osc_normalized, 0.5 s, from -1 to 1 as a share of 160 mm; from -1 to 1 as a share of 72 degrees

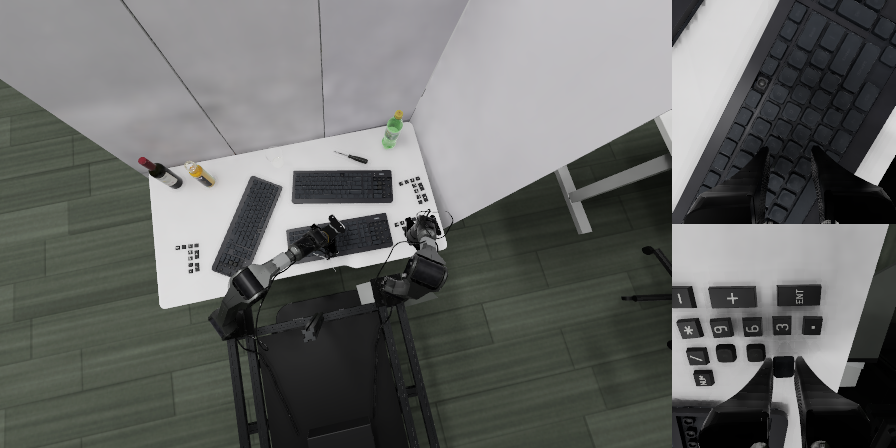R 177 -433 34, -4 1 -100, -99 -11 4, 16. L 238 -105 54, 10 -17 -98, -87 -50 0, 32. Camera 49 -102 1230, 20 -4 -98, -19 -98 0

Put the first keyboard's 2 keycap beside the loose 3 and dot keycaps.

[-0.006, 0.004, -0.008, -0.001, -0.002, 0.000, 0.75, 0.000, 0.000, 0.000, 0.000, 0.000, 0.000, 0.36]
